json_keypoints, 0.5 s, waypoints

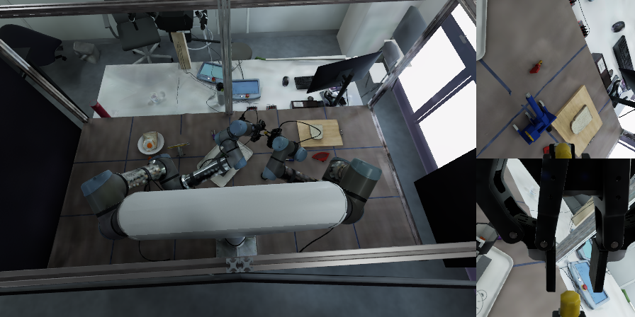R 557 -242 367, 75 40 -52, 66 -44 61, 19. L 549 -205 408, 35 -53 -77, 66 -44 61, 31. Camera -192 -6 1651, 42 -3 -91, -7 -100 0
{"right": {"points": [466.6, -290.1, 430.1, 543.9, -233.4, 355.4, 569.8, -250.5, 379.4]}, "left": {"points": [506.6, -141.0, 500.1, 565.4, -216.1, 423.0, 531.8, -193.4, 392.1]}}

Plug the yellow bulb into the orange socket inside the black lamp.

{"right": {"points": [466.6, -290.3, 430.0, 550.1, -237.7, 361.0, 563.6, -246.6, 373.6]}, "left": {"points": [513.4, -153.0, 482.7, 570.5, -228.5, 404.7, 537.3, -205.9, 374.7]}}
